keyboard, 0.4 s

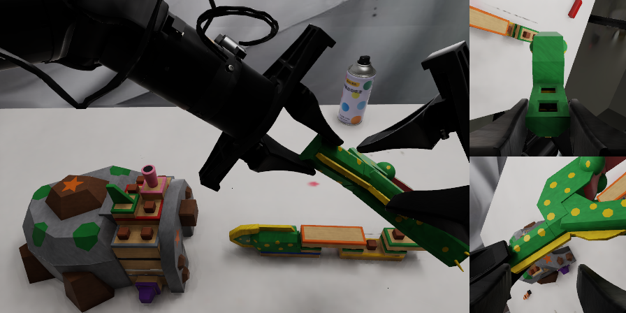R 125 198 187, -55 65 53, 45 76 -47, 53. L 67 205 229, 76 65 5, 62 -74 27, 32. Camera 471, -3 68 73, 100 5 0

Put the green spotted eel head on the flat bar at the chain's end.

R> r1 s4 i8 q10 l10 L> w1 k14 q8 l1 x12
